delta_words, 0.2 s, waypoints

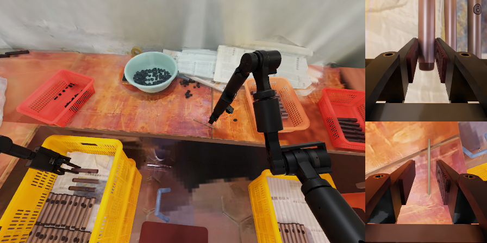R 148 682 441, -14 99 8, -47 1 -88, 28. L -576 911 256, 41 91 -3, -6 0 -100, 21. Camera 751, 0 85 53, 100 0 0

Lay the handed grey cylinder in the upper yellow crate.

R left 2 down 11 near 2 close 13 L down 6 tipaway 0 close 21
